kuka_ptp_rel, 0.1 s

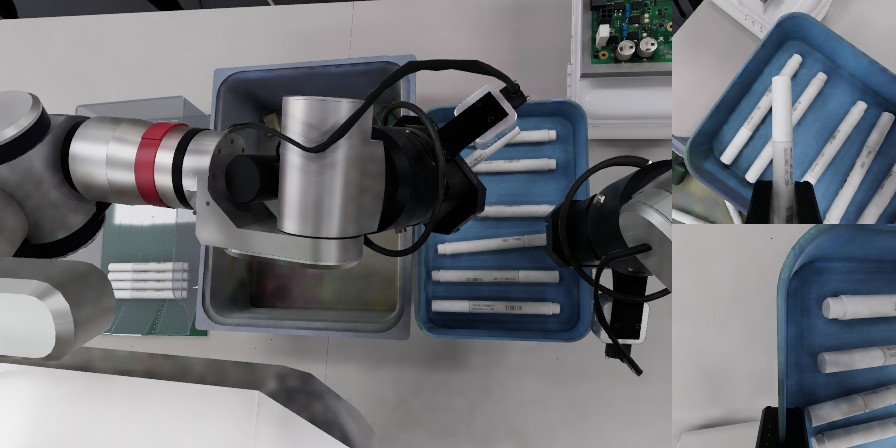R joints -10 -66 22 -119 117 -69 -57, 220 -271 154, -1 23 -97, -4 97 23, 2. L joints -74 17 -71 -99 -142 -77 -135, 278 -132 215, 25 -32 -92, -78 -62 0, 12. Camera 134 -186 856, 13 26 -96, 7 -96 -26

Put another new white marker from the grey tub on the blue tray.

R: GRIP(0.0)
L: PTP_REL {A1 0.29, A2 -2.45, A3 -1.30, A4 4.39, A5 -1.21, A6 1.93, A7 -0.17}
L: GRIP(6.1)
